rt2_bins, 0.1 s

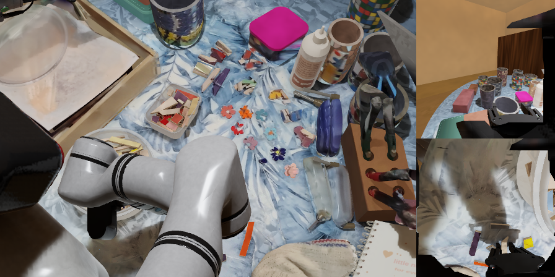R 265 -85 15, 33 -33 -88, 71 71 0, 23. L 426 311 241, 92 -29 -27, -30 -95 1, 62. Camera 70 -263 959, 31 27 -91, 65 -76 0

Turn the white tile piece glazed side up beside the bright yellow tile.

0 128 128 127 128 128 128 180 128 128 128 128 128 128 0
